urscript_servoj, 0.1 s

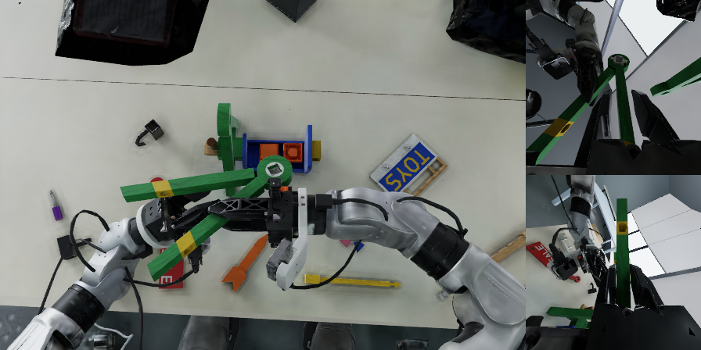R joints -76 -50 68 -1 12 -38 14, 237 83 227, -8 100 -6, 35 8 93, 16. L joints -16 59 -39 -3 86 26 58, 271 98 179, 42 -78 47, 89 25 -39, 26. Camera 145 19 834, 24 2 -97, 10 -100 0
servoj([-1.3247, -0.8773, 1.1954, -0.0211, 0.2098, -0.6608, 0.2364]) # right
rq_move(205) # right
servoj([-0.2832, 1.0377, -0.6757, -0.0531, 1.4929, 0.4508, 1.0097]) # left
rq_move(175) # left

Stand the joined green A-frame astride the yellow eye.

servoj([-1.3664, -0.9739, 1.1800, -0.0394, 0.2403, -0.7203, 0.3109]) # right
rq_move(255) # right
servoj([-0.2377, 1.0638, -0.7156, -0.1199, 1.4816, 0.4149, 0.8626]) # left
rq_move(169) # left
